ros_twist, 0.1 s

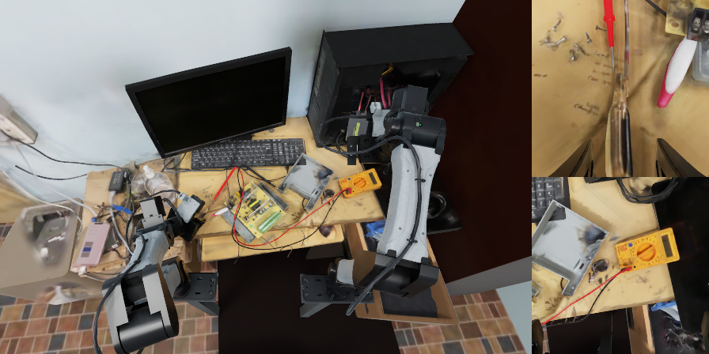R 274 -278 305, 44 -1 -90, 0 -100 1, 98. L 211 205 25, 57 -40 -72, -56 -83 2, 40. Camera -145 -8 893, 51 -1 -86, 1 -100 2

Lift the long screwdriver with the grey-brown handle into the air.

right_twist: {linear: {x: 0.000, y: 0.000, z: 0.000}, angular: {x: 0.00, y: 0.00, z: 0.00}}
right_gripper: {position: 0.098}
left_twist: {linear: {x: 0.001, y: 0.000, z: -0.026}, angular: {x: 0.00, y: 0.00, z: 0.00}}
left_gripper: {position: 0.040}
